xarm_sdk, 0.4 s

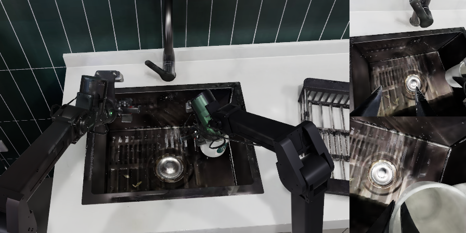R 401 -94 2, 40 13 -91, 28 -96 -2, 10. L 418 132 149, 64 -34 -69, -26 -94 22, 44. Camera -219 34 981, 58 -4 -81, -7 -100 0
right.set_servo_cartesian([401.4, -93.8, 1.7, -178.8, -24.7, 15.7])
right.set_gripper_position(95)
left.set_servo_cartesian([417.8, 132.5, 148.9, 162.4, -43.9, -3.0])
left.set_gripper_position(427)

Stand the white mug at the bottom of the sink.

right.set_servo_cartesian([404.6, -78.4, -98.6, -180.1, -28.6, 15.7])
right.set_gripper_position(0)
left.set_servo_cartesian([503.4, 104.0, 166.8, 132.4, -35.1, 24.5])
left.set_gripper_position(433)
